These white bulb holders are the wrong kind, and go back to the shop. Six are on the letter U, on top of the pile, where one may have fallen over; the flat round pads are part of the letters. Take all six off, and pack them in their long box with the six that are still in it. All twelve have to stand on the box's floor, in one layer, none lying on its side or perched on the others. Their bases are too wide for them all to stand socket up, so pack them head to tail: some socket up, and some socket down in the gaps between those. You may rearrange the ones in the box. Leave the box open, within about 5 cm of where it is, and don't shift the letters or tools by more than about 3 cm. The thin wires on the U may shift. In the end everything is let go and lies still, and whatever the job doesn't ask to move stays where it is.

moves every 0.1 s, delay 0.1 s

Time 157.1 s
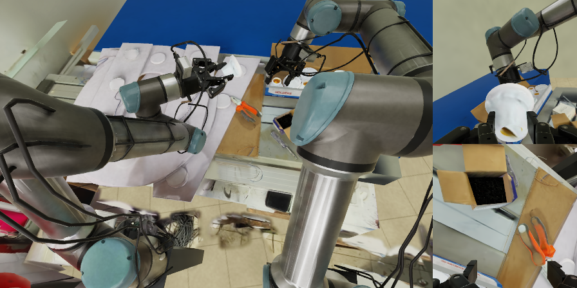C562 R539659394459586469414453483088 L500621380585523548543523413044

R429435460470517533500
R434429468470518532500
R439427476471520529500
R446427484472520526500
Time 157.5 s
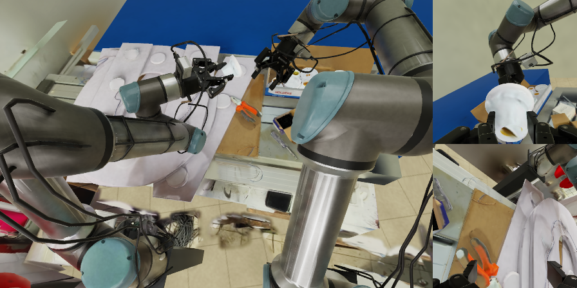C562 R522643384433561458429430509088 L500621380585523548543523413044

R454431492474520523500
R461438498476518520500
R469446502479516517500
R476457504483514513500
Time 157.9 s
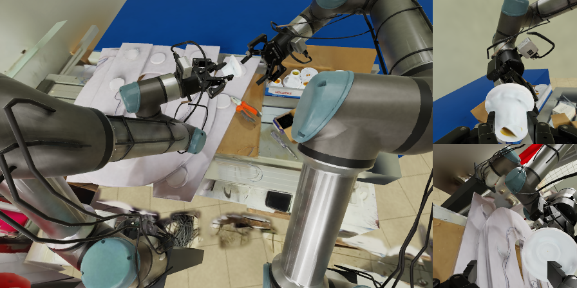C562 R511627382417538459447423535088 L500621380585523548543523413044

R484469504488510509500
R490481503492507506500
R495490502495504503500
R497496502497502502500
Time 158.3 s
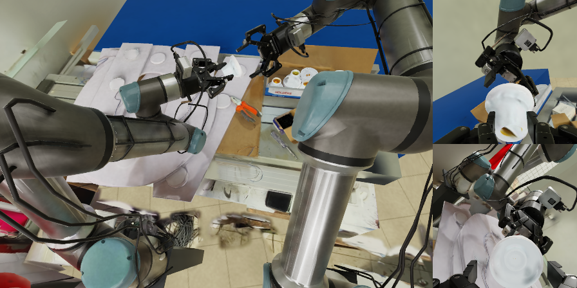C562 R508620383412528463456423546088 L500621380585523548543523413044

R499499501
hold
hold
hold
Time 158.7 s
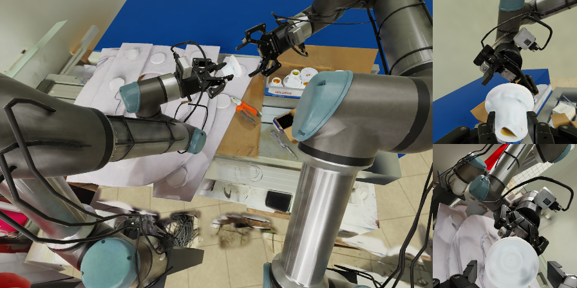C562 R507619383411527463457423547088 L500621380585523548543523413044

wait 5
R498500500
R497500499
R495501499
R494501498
R494501498
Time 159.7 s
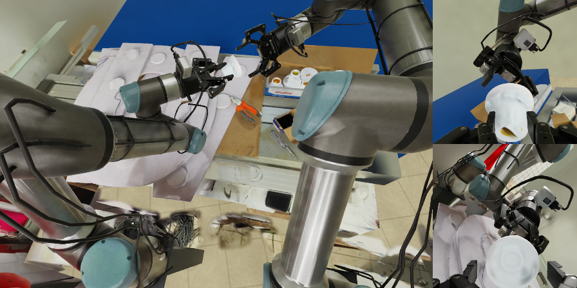C562 R507620383411527463457423548088 L500621380585523548543523413044

R495500498
R496499498
R496499498
R496499498
